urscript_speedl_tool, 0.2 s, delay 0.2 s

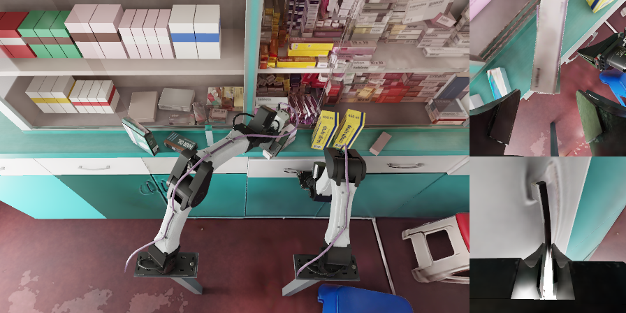R 290 1103 592, 1 67 74, 0 74 -67, 9. L 132 871 604, 51 69 51, 70 1 -71, 83. Camera 1185, -1 85 53, 100 1 0

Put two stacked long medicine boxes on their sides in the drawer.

speedl(in_tool([-0.005, 0.087, -0.075, -0.27, 0.01, -0.01]), a=5) # right
rq_move(250) # right
speedl(in_tool([-0.016, -0.001, 0.029, 0.00, -0.06, 0.00]), a=5) # left
rq_move(15) # left
